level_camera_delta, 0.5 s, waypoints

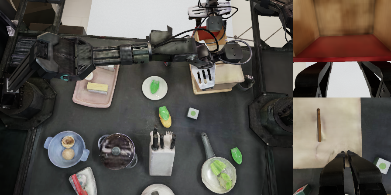R 221 625 267, 51 86 6, 12 0 -99, 3. L 252 697 504, 13 98 -12, -99 12 -8, 38. Camera 748, 2 96 29, 100 -2 0

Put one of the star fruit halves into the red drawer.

R419441539492464518517 L497419488504495507501
